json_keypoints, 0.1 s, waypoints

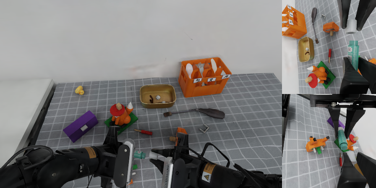R 160 17 193, 48 72 -50, 82 -15 55, 18. L 177 88 177, 38 -55 -74, -83 16 -54, 19. Camera 11 42 616, 66 2 -75, -1 -100 -3
{"right": {"points": [103.3, -70.0, 253.3, 144.7, 19.8, 182.8, 176.0, 13.9, 204.1]}, "left": {"points": [131.7, 154.1, 265.8, 161.1, 91.1, 166.2, 193.1, 84.9, 187.0]}}

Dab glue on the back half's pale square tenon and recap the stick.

{"right": {"points": [101.4, -71.4, 251.1, 149.9, 17.0, 185.2, 166.3, 13.9, 196.2]}, "left": {"points": [133.9, 152.1, 270.3, 172.1, 85.8, 177.2, 188.6, 83.0, 188.2]}}
